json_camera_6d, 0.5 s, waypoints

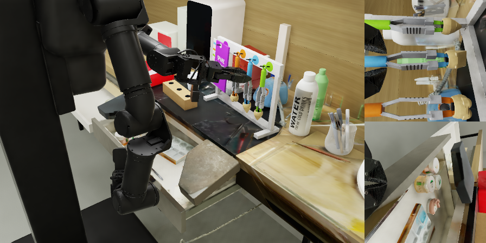R -207 182 1349, -2 -16 99, 100 -2 2, 0. L 251 -171 1304, 98 10 19, -11 -52 85, 25. Camera 737, -1 -85 -52
{"right": {"position": [-0.207, 0.182, 1.349], "rotation": [-0.018, -0.987, -0.157, 1.000, -0.022, 0.020], "gripper": 0.000}, "left": {"position": [0.251, -0.171, 1.304], "rotation": [-0.185, 0.850, 0.493, -0.109, -0.516, 0.849], "gripper": 0.025}}

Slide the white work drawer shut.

{"right": {"position": [-0.183, 0.173, 1.359], "rotation": [0.007, -0.986, -0.167, 0.998, 0.017, -0.054], "gripper": 0.000}, "left": {"position": [0.212, -0.175, 1.297], "rotation": [-0.186, 0.850, 0.492, -0.109, -0.516, 0.850], "gripper": 0.030}}
